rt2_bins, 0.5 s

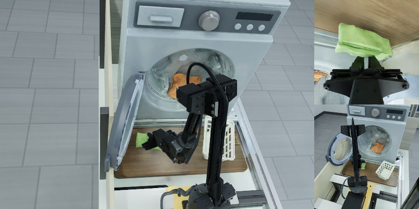R 247 91 77, 76 29 -58, -42 90 -10, 11. Camera -200 249 813, 59 -20 -78, -12 -98 16

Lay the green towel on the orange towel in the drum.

0 138 67 185 114 130 73 255
